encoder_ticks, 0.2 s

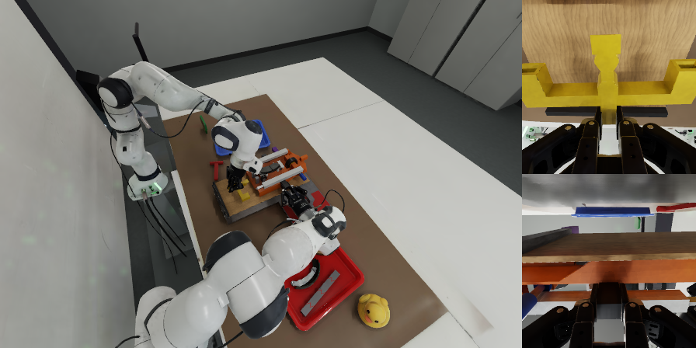R joints -9 38 19 -105 87 100 38, 591 -61 123, -6 100 1, -100 -6 1, 25. L joints -12 10 -37 -109 -7 103 -44, 351 22 139, -37 1 -93, 2 -100 -2, 17. Camera 245 -528 951, 26 55 -79, 90 -43 0
1945,2475,2264,854,3033,3190,2483,25,1914,2166,1628,807,1963,3225,1547,17

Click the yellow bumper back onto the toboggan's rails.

1945,2475,2264,854,3033,3190,2483,0,1921,2148,1633,816,1944,3207,1552,0
